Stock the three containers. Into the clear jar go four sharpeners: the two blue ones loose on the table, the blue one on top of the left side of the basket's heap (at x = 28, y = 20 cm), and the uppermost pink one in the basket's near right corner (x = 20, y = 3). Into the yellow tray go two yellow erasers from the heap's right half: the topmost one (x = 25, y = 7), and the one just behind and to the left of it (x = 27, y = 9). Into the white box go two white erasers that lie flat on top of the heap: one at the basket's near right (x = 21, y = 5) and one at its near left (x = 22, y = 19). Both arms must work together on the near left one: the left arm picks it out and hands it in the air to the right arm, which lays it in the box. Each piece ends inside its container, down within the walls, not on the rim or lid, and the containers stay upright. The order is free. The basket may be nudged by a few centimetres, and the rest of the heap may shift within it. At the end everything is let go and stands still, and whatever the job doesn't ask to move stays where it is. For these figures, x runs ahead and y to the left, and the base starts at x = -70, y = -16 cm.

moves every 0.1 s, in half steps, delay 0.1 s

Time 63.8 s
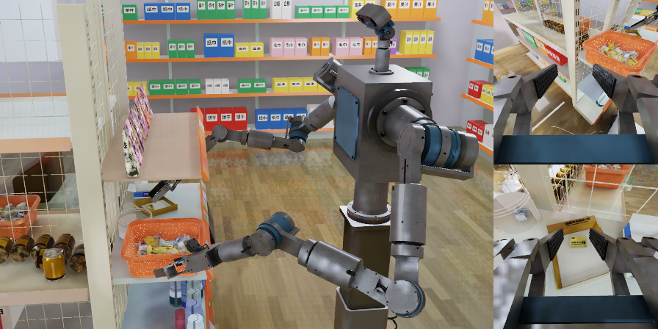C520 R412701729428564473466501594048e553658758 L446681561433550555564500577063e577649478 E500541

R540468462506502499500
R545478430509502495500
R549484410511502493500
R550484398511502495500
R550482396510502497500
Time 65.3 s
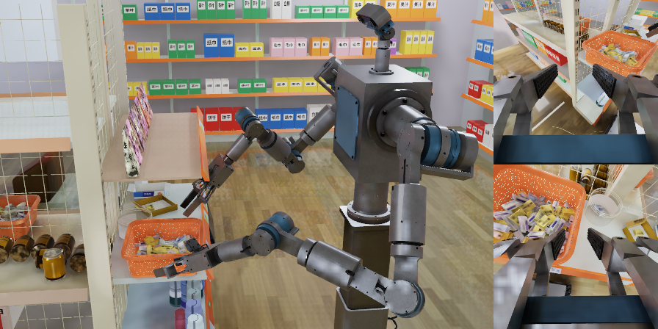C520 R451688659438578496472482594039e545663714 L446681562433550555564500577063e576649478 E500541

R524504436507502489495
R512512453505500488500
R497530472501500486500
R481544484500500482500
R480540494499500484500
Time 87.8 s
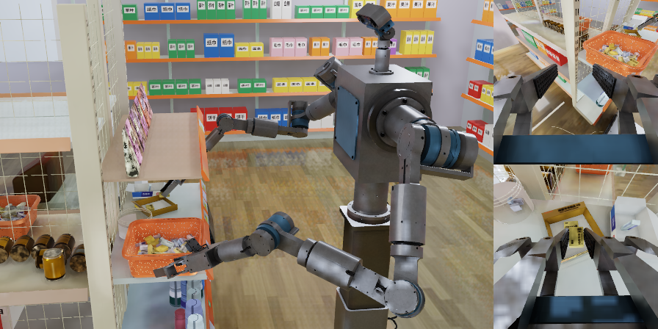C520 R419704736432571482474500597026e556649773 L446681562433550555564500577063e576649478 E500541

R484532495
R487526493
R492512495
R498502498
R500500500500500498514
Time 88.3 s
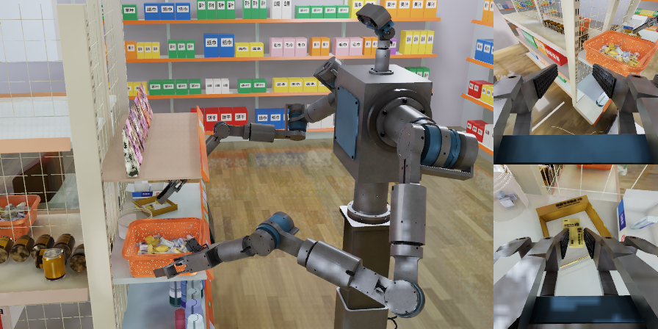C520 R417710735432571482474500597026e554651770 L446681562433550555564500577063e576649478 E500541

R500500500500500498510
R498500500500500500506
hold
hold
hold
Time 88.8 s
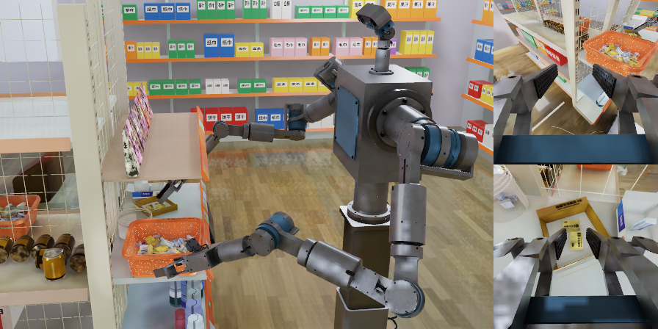C520 R416709735433572482474500597036e554650771 L446681562433550555564500577063e576649478 E500541

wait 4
R508484501
R518470504
R526456500500500502500
R531446495
R539460465500502498500
R542472438503504494500
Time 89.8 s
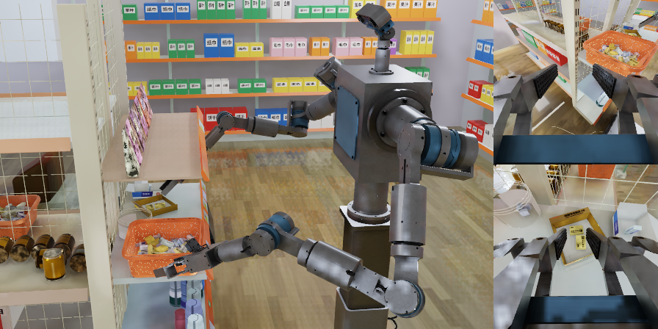C520 R423697732432571482476501597036e555649772 L446681562433550555564500577063e576649478 E500541

R544480414503504492500
R548482396503506492500
R548482392503506494500
R548482388501504494500
R548482390503504494500
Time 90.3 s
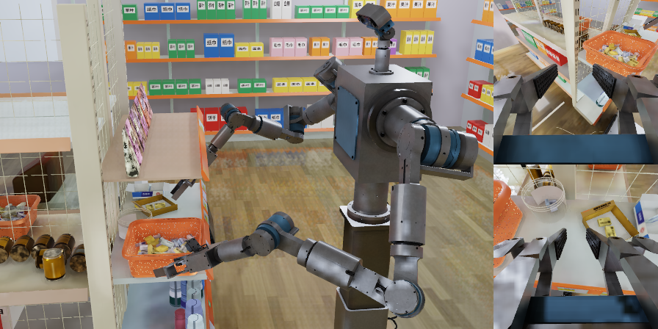C520 R437694705437576487481502598036e549653762 L446681562433550556564500577063e576649478 E500541

R550480392503504494500e462526414
R550478388501504494500e461524402
R550480388501506494500
R548480388503506492505
R550484388503506490505
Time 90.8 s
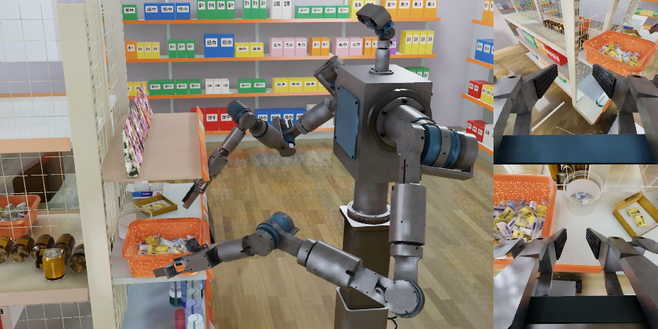C520 R450689676442581492487501599037e539657739 L446681562433550556564500577063e576649478 E500541

R545484398501504488500
R540488409501502486500
R526496430501502490500
R517504449501502492500
R499526472501502488500
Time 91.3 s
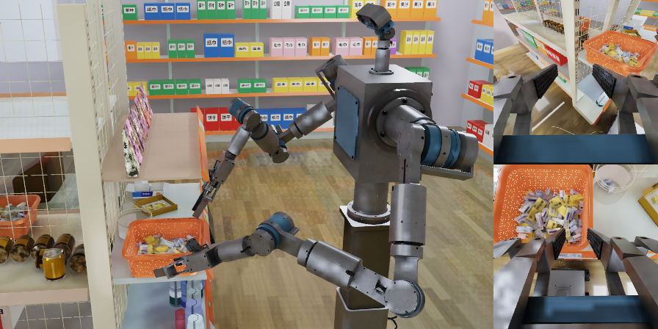C520 R459688655450587495491501600040e531654717 L446681562433550555564500577063e576649478 E500541

R485544489501500484500
R482540498501500486500e500498480
R486532501501500490500e502500482
R494516499
R500500500500500500500
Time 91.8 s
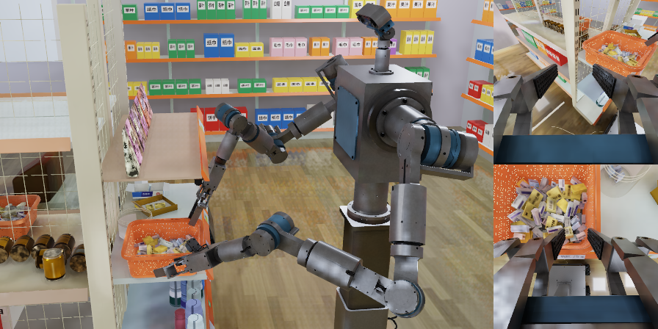C520 R455694654458591496491501600041e529653712 L446681562433550555564500577063e576649478 E500541

R500500500500500500500
R511512495
R506496497
R506490499
R504492500
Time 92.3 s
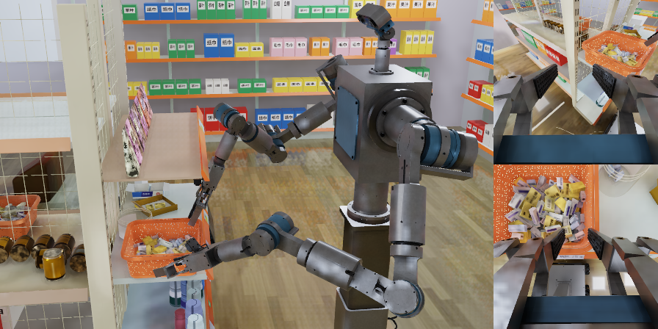C520 R456693654459591496491500600042e529652712 L446681562433550556564500577063e576649478 E500541

hold
hold
hold
R496510500500500500495
R490518497500502500495
R488530499500502498490
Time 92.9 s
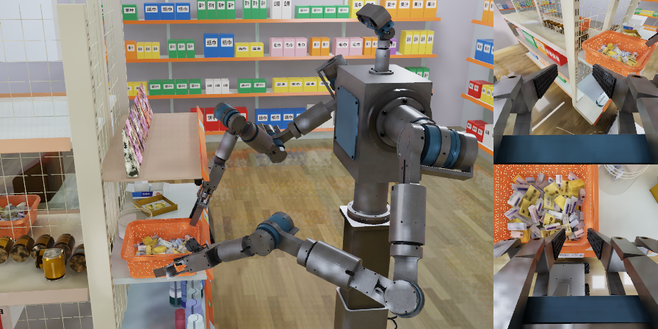C520 R455693654458591496491500600039e529652712 L446681562433550556564500577063e576649478 E500541

R500500500500500500490
R500500500500500500490
R508498501500500498490
R506494499500500500490
R500498500500500500490
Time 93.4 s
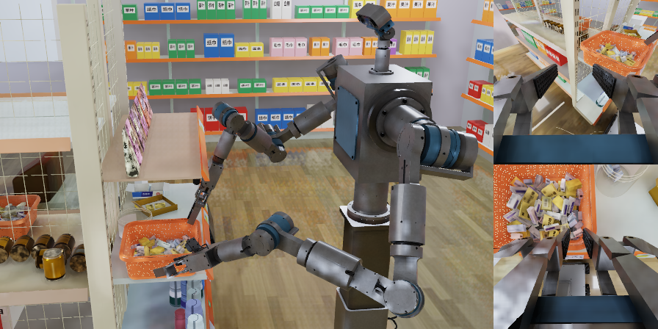C520 R455692655459591496491501600019e528652712 L446681562433550556564500577063e576649478 E500541

R500500500500500500491
R500500500500500500492
R500502500500500500495
hold
hold
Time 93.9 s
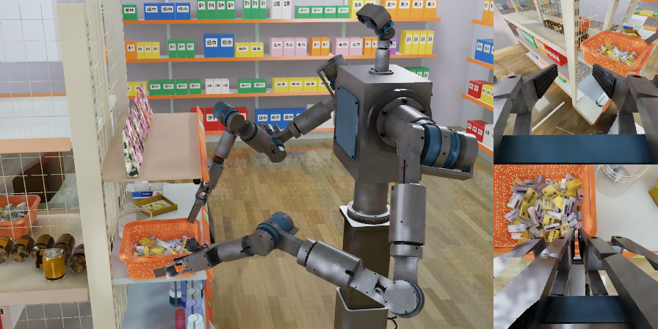C520 R455692655459591496491501600005e528652712 L446681562433550556564500577063e576649478 E500541

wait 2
R496502498502500504500
R492502495503500506500
R490504495503500506495
R490506495503498508495
R492518497504498504500
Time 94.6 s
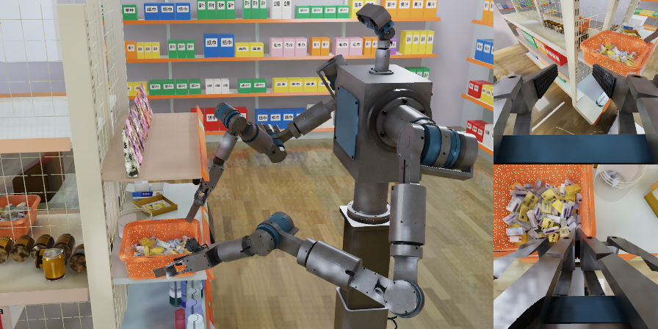C520 R453692654454589498491498600000e529652712 L446681562433550556564500577063e576649478 E500541

R492528499502500498500
R494532499
R494530497502500498505e511510487
R494526497e509506485
R496524498500500496500
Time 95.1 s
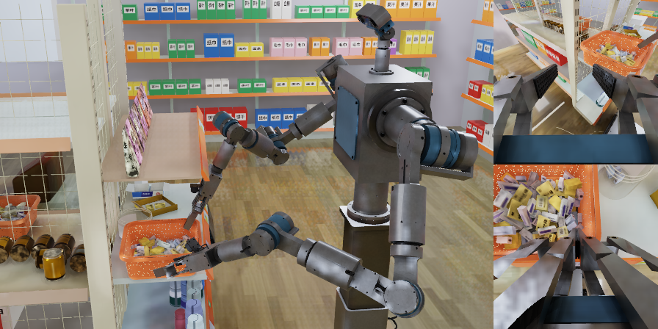C520 R451700654455589500491496600000e531654711 L446681562433550556564500577063e576649478 E500541

R498514500
hold
hold
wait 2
R501504486
R500508474
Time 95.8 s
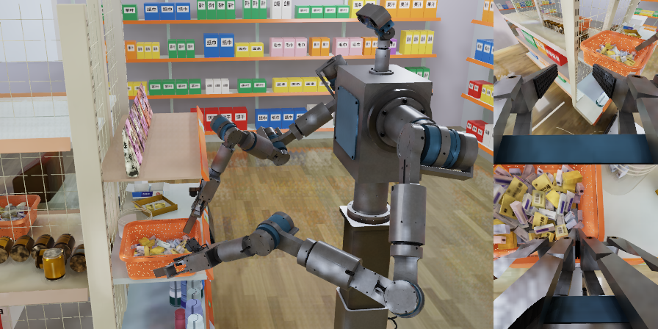C520 R451702653457590500491496600000e531654709 L446681562433550556564500577063e576649478 E500541

R501508470
R501510472
R499512484
R500516496
R500516500
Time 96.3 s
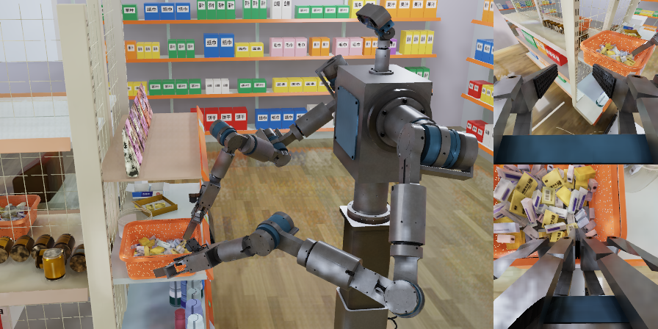C520 R451705648456590500491496600000e532654706 L446681562433550556564500577063e576649478 E500541

R498516500
R498510500
hold
R501502494
R501502488
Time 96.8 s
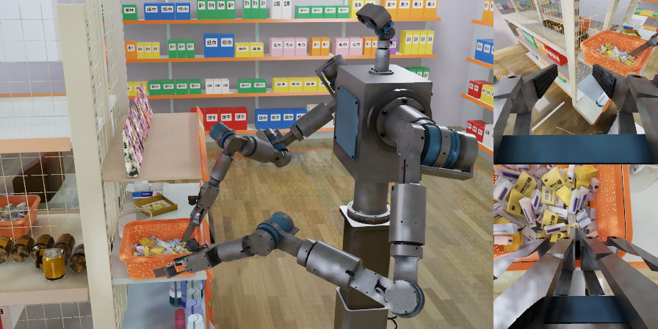C520 R450706647456590500491496600000e532654705 L446681562433550556564500577063e576649478 E500541

R499500486
R499502486
R501502486e506500480
R501500486e506500480
R501500492
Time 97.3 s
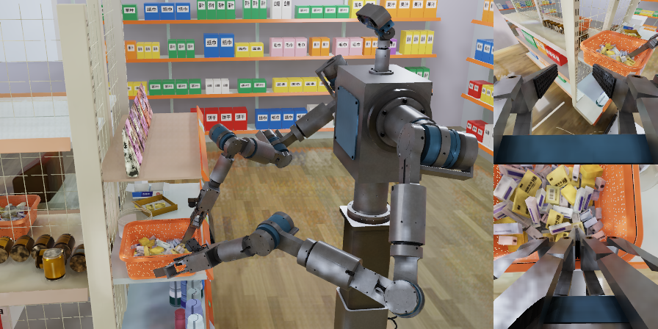C520 R451707644456590500491496600000e532654703 L446681562433550556564500577063e576649478 E500541

hold
R502486502500500502500
R504472502499500506500
R500476520500500504514
R497484538500500502513
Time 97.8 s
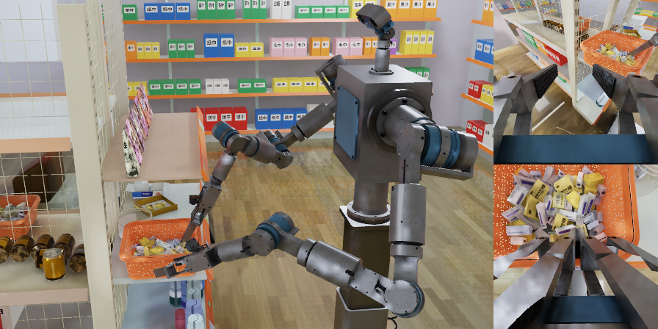C520 R451702644454589499490496599002e533654703 L446681562433550556564500577063e576649478 E500541

R496490542500502500519
R497494536500500496511
R496496520500500498507
R497500506
hold
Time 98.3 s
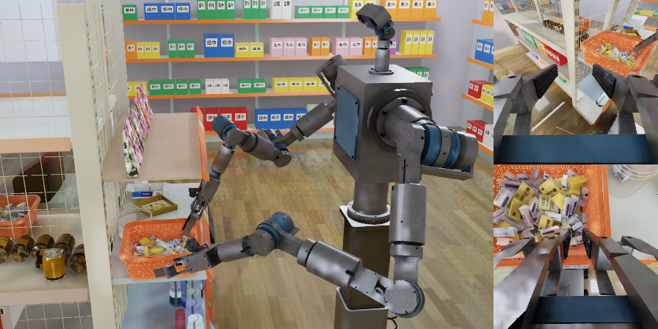C520 R450701652455589499491496600021e532655707 L446681562433550556564500577063e576649478 E500541

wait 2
R500502504496514498495
R499506506490528497495
R497512514494522497490
R496516524498514496492
R496518518500508496493
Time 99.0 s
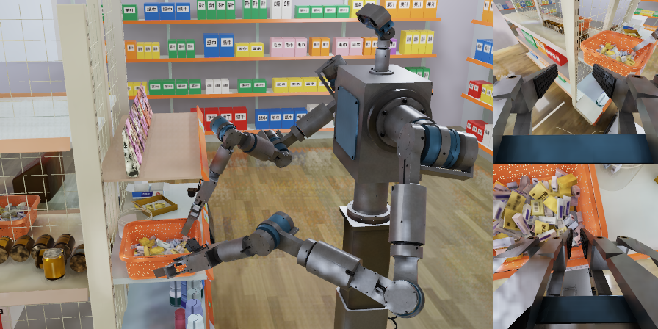C520 R449703654457590502507501600009e533655706 L446681562433550556564500577063e576649478 E500541

R497518510500502496495
R498514504500500498495
R498512500
R500510500
R500508500
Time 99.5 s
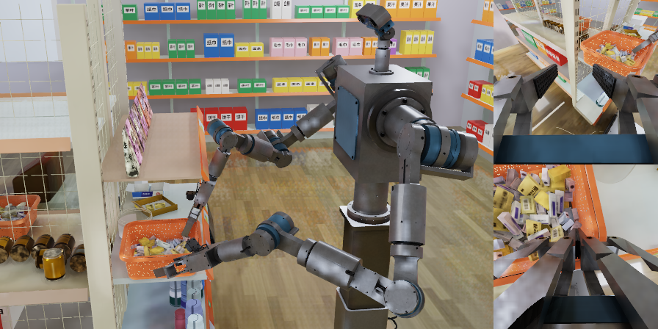C520 R449706656458591503508500600000e533655706 L446681562433550556564500577063e576649478 E500541

R500506500
hold
R503502494500506500500
R503502490500512500500
R503502488500514500500
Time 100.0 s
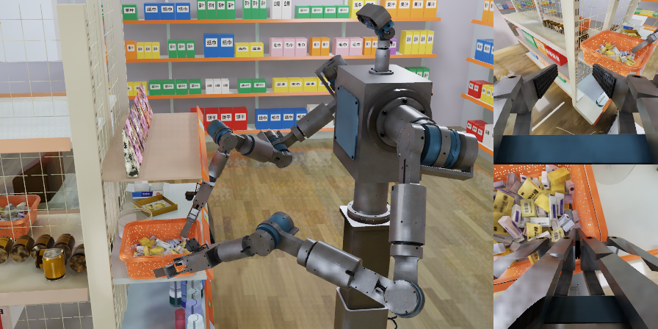C520 R448706655458590505513500599000e533654704 L446681562433550556564500577063e576649478 E500541

R503502486500514502500
R505502484500512502500
R505502484500512502500
R505502484502512500500
R505502486502514500500
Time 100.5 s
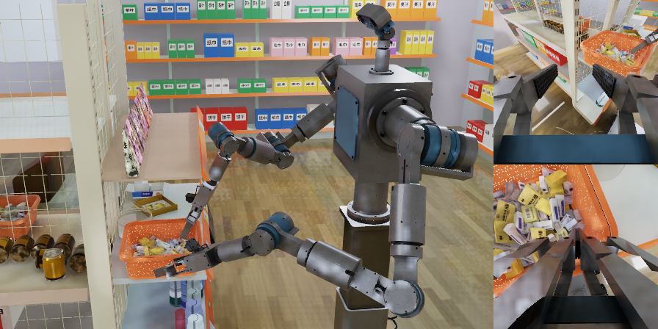C520 R448706652457590511526500597000e533653698 L446681562433550556564500577063e576649478 E500541

R503502484500514502500
R503502484500512502500
R503502490500506500500
R505502494
R502502504
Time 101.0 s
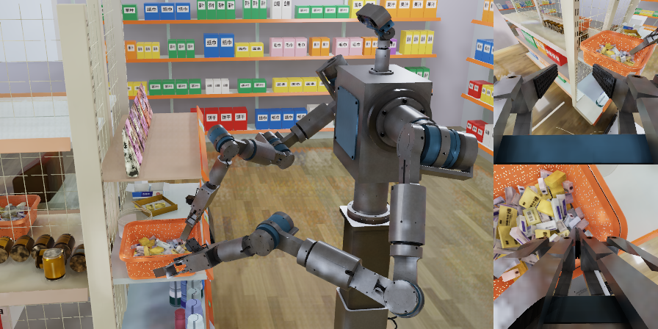C520 R449706650457589515534500594000e533651693 L446681562433550556564500577063e576649478 E500541

R501502508
R501504510
R499504512
R499502514
R499502514
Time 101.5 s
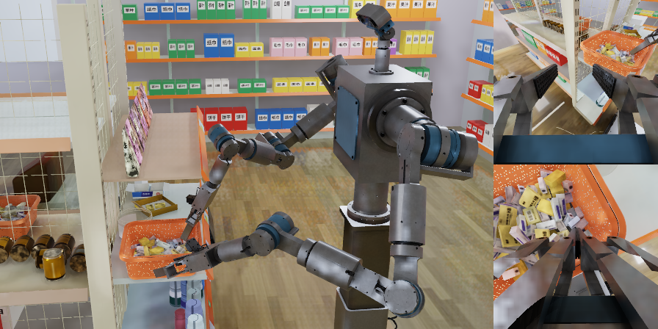C520 R449706651457589514533501594000e533651695 L446681562433550556564500577063e576649478 E500541

R501502508
hold
R502492502e489496507
R504480500e488492505
R502482498508474497515
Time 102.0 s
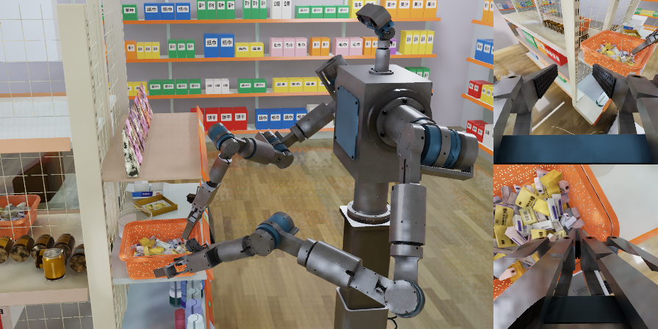C520 R451706652459590515533500594000e532652697 L446681562433550555564500577063e576649478 E500541

R500492496516446495515
R500494498516442495527
R500494498516442495517
R498496500510468497510
R498500500502494500500
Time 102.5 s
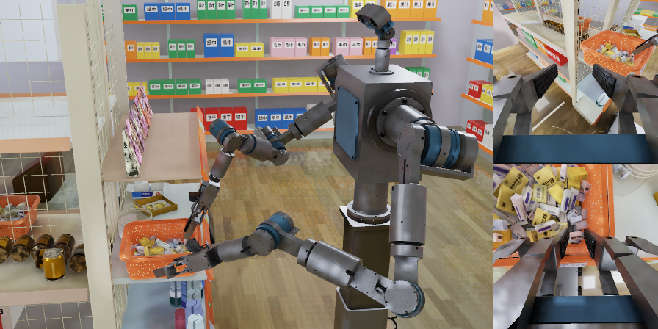C520 R451703652457590508488486598028e530652704 L446681562433550555564500577063e576649478 E500541

R500500500
hold
hold
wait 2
R504512500496500496500
R506524501493500491500
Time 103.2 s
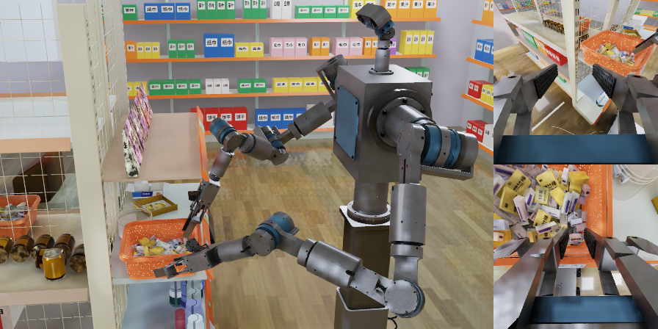C520 R451703651457590506487487598028e529651705 L446681562433550555564500577063e576649478 E500541

R504524502495502493500
R500520502496502496500
R498520500
R496518500
R498510500
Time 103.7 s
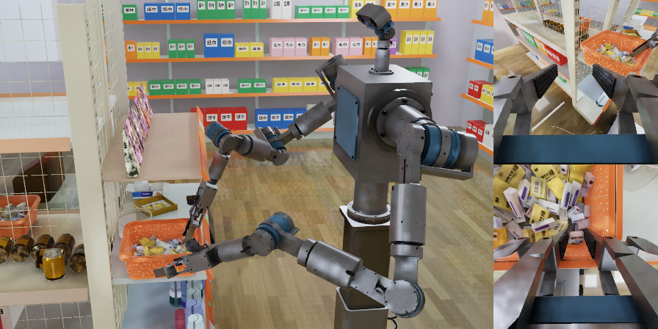C520 R450708652460592504488491599028e530652706 L446681562433550555564500577063e576649478 E500541

Re507506493
Re507506493
hold
hold
hold
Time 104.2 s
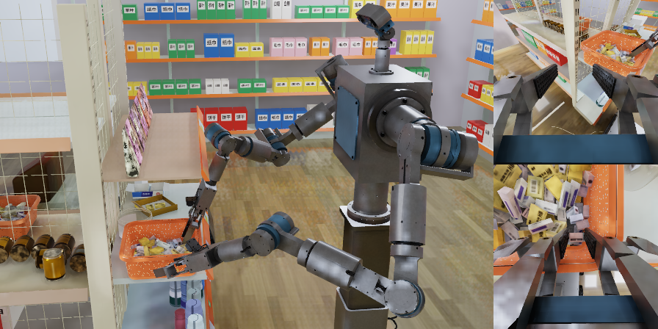C520 R450709652460592504488491599028e531653705 L446681562433550555564500577063e576649478 E500541

R502504500
R504508502502498502500
R502506502502498502495
R502502500500500500495
R502502498500500498490
R502502500500500498490
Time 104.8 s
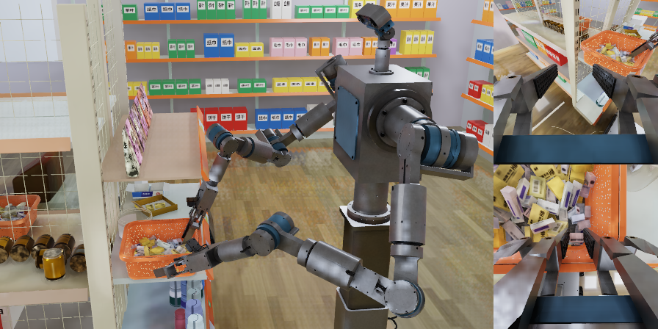C520 R450709651459591503487491599024e532654705 L446681562433550555564500577063e576649478 E500541

R500502500500500500490
R502502500500500500495
R502500500500500500495
R502490498500500500495
R504478498500500502505
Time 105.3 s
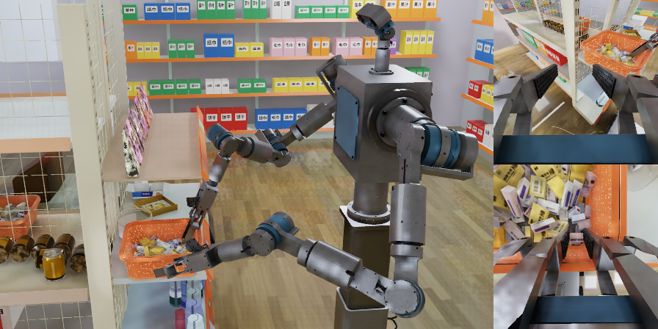C520 R451709652460591504487490599024e532654705 L446681562433550555564500577063e576649478 E500541

R504468496502500504500
R504464496502500504500
R509450495499500508500
R509438493499500510500
R508436497496498518500
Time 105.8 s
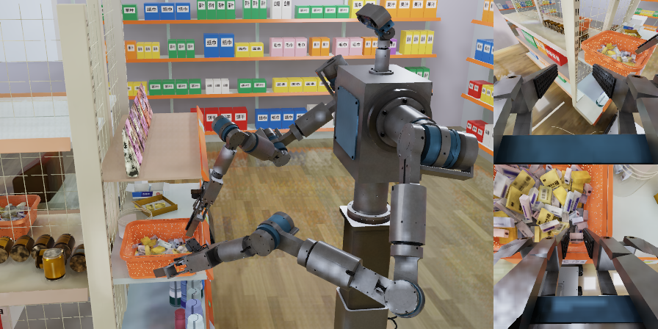C520 R454698651456590505488489599024e532654706 L446681562433550555564500577063e576649478 E500541

R506436503490496523500e526526524
R502450502490496519500e524524520
R502468504495498514500
R502486502497498506500
hold
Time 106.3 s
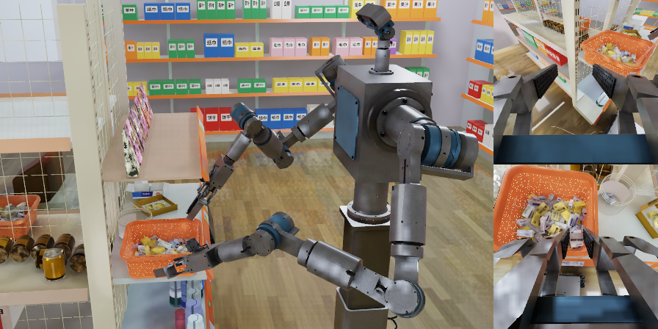C520 R454686651443582498486493599024e535657710 L446681561433550555564500577063e577649478 E500541

hold
hold
R485498511497498510500
R474498522496494518500
R447500547492488525500
R423500567487482533500
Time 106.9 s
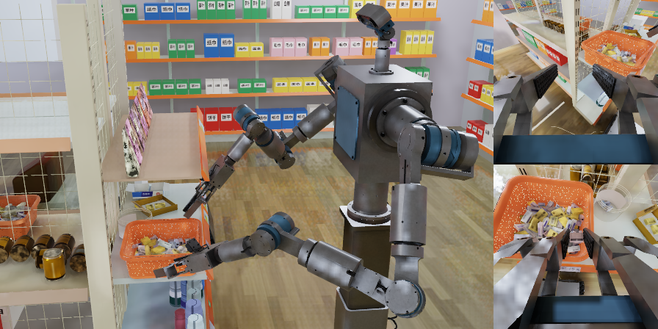C520 R448685655434574491480495598024e539659721 L446681561433550555564500577063e577649478 E500541

R414506580487482529500
R414510580488480521500
R410512584488480523500
R406514585486480525500
R419516573486482523500
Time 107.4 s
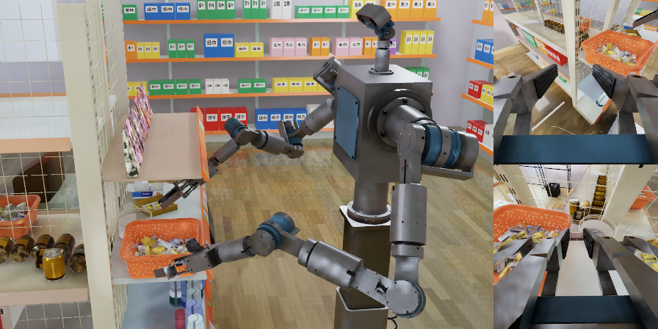C520 R424687675422554469462499592024e549660751 L446681561433550555564500577063e577649478 E500541

R423512567486484523500e514472566
R432522538491490515500
R441532512493498507500
R441540485498498498500
R442546475503500490500
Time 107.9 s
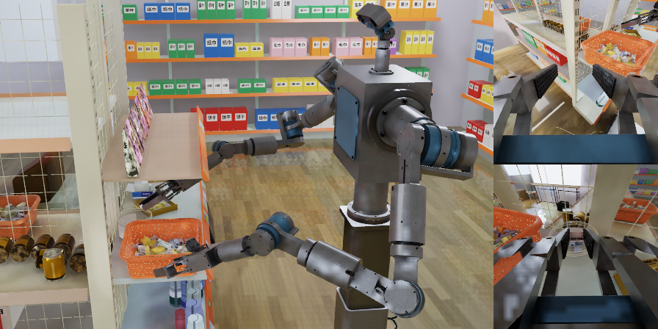C520 R406696686419544460455500590024e548655760 L446681562433550556564500577063e576649478 E500541

R454536476505500488500
R464526479507500489500
R473522484507500487500
R477516484505500488500
R489506491
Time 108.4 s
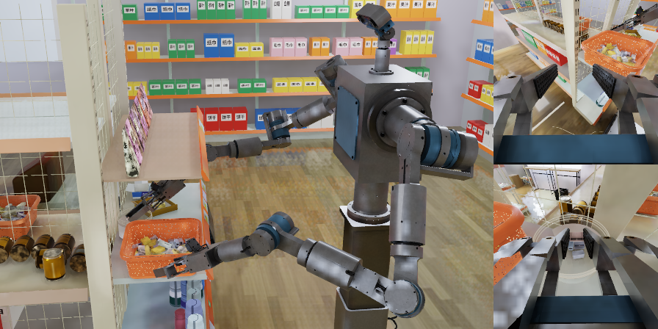C520 R397704680425554462455501590024e536652750 L446681562433550556564500577062e576649478 E500541

R496500496
R500500500500500500514
R500500500500500500510
R500500500500500500507
hold
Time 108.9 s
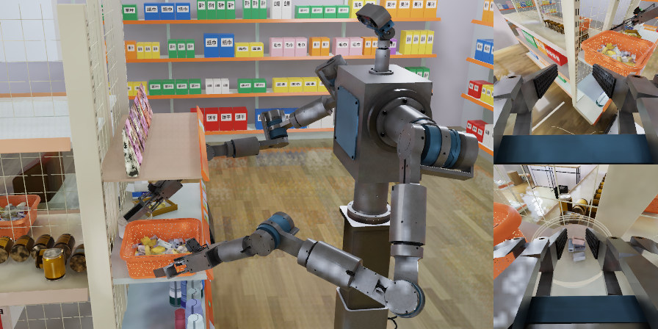C520 R397704679425555462455501589034e534651749 L446681561433550555564500577062e576649478 E500541

hold
hold
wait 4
R514488505497500506500 L503502508498494496500
R525476512493500513500 L509504515497486494500
R544462524490500517500 L515506530493474489500
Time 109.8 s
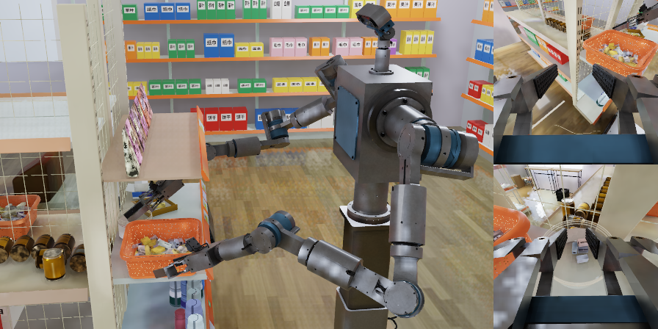C520 R399700679423550460454500589034e538652752 L447682562431552551559500580062e576654486 E500541

R561454536490500519500 L522508542491464485500
R569454531497500508500 L525508549490458483500
R576456523 L527506555490454481500
R588464500507498495500 L527504557490454481500
R603474478507496491500 L529504559490454481500
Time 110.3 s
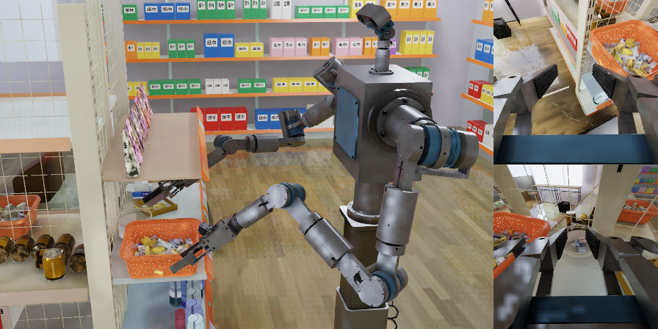C520 R418687684420544459454501589034e554655764 L454685574429568517523500597062e570666520 E500541

R611480470507494491500 L527502557488454481500
R612482466507494491500 L527502555490456481500
R595486469505496494500 L524500546491464485500e445456595
R581486473504496496500e532512497 L521504536491470487500e448454563
R558492483e525512494 L512500525495480491500
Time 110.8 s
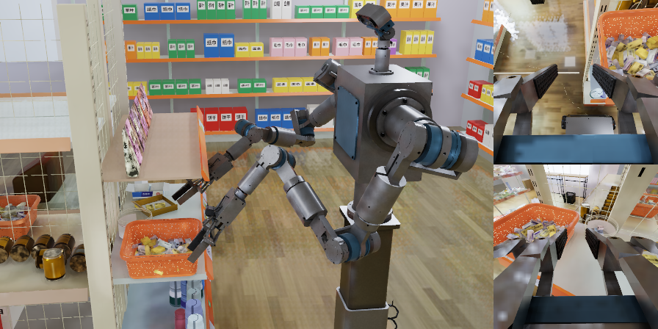C520 R445683675426552458450499587034e563657768 L461687586441579484485508598062e558660551 E500541

R537496487 L506498519497488494500
R519500494 L503500508498494496500
Le487494493
Le489496487
hold
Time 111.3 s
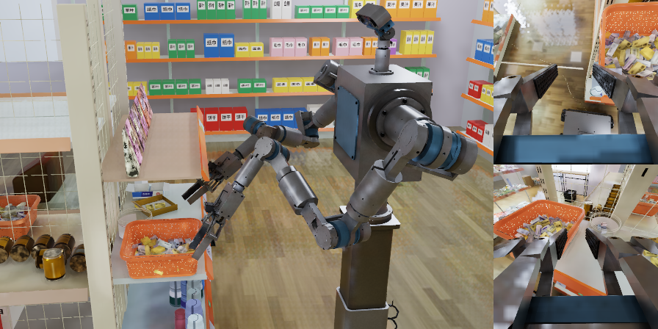C520 R450682674426552458450499587034e567658768 L462687589444580481480510598062e553656557 E500541

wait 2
B500495500
B500490500
B500486500
B500482500
B500481500
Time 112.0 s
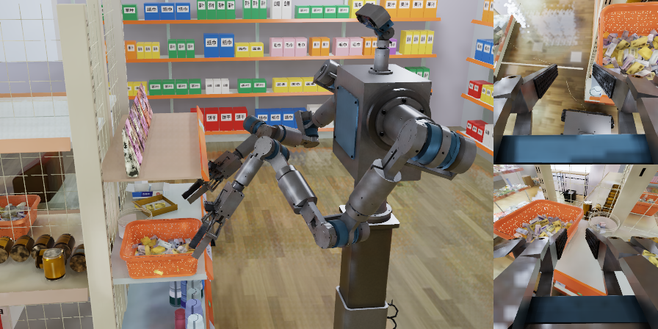C520 R450682676426552458450499587034e567658770 L462687592444580481480510598062e553655558 E500541

B500481500
B500481500
B500481500
B500481500
B500481500
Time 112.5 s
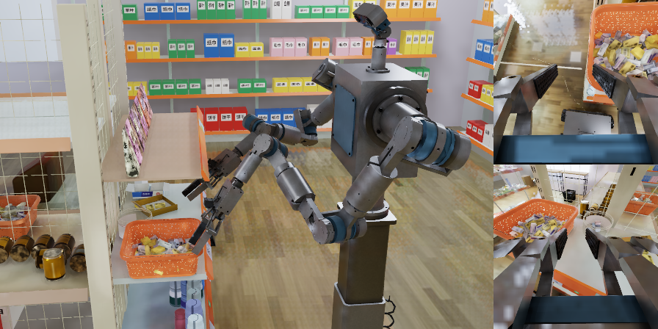C520 R449682682426552458450499587034e566658776 L461687598444580481480510598062e552655564 E500541

B500482500
B500482500
B500482500
B500481500
B500481500
